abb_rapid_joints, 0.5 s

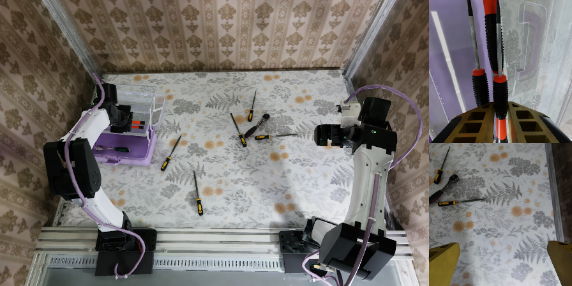R joints -22 66 66 -57 -11 -17, 281 -370 226, 57 -1 -82, 0 -100 1, 93. L joints 3 101 72 -34 4 -79, 420 340 99, 45 -2 -89, 89 -9 45, 11. Camera -150 -38 954, 48 5 -87, 2 -100 -5
T_ROB_R: MoveAbsJ [-22.1,65.9,66.1,-57.0,-11.5,-17.2], vmax, fine, tool0;
T_ROB_R: g_MoveTo 92.9;
T_ROB_L: MoveAbsJ [3.4,100.8,71.6,-33.7,4.1,-78.7], vmax, fine, tool0;
T_ROB_L: g_MoveTo 10.9;

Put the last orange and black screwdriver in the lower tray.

T_ROB_R: g_MoveTo 93.0;
T_ROB_L: MoveAbsJ [3.9,100.6,70.8,-32.9,5.6,-78.3], vmax, fine, tool0;
T_ROB_L: g_MoveTo 0.0;
